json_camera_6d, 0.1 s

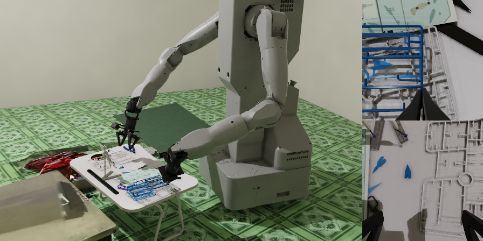R -294 133 2062, -23 97 -5, -66 -12 74, 89. L -63 283 1813, -20 67 71, 88 -19 43, 3. Base. Camera 926, 0 -94 -34
{"right": {"position": [-0.294, 0.133, 2.062], "rotation": [-0.716, -0.198, -0.669, -0.661, -0.117, 0.741], "gripper": 0.089}, "left": {"position": [-0.063, 0.283, 1.813], "rotation": [-0.426, -0.714, 0.556, 0.882, -0.188, 0.433], "gripper": 0.003}, "base": [0.000, 0.000, 0.000]}

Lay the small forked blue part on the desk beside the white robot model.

{"right": {"position": [-0.294, 0.133, 2.062], "rotation": [-0.716, -0.196, -0.670, -0.661, -0.116, 0.741], "gripper": 0.090}, "left": {"position": [-0.063, 0.285, 1.812], "rotation": [-0.423, -0.716, 0.556, 0.883, -0.188, 0.431], "gripper": 0.000}, "base": [0.000, 0.000, 0.000]}
